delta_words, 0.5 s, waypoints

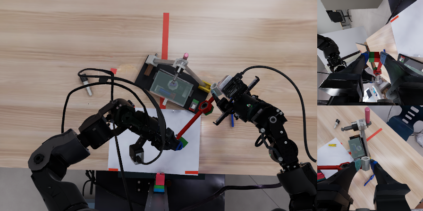R 162 1007 120, -52 70 49, 68 0 73, 22. L 53 1004 -36, 72 56 -41, -42 82 39, 28. Camera 1209, 0 100 7, 100 0 0

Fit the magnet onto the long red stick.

R right 0 tipaway 0 close 22 L left 3 down 5 away 2 tipaway 0 close 28
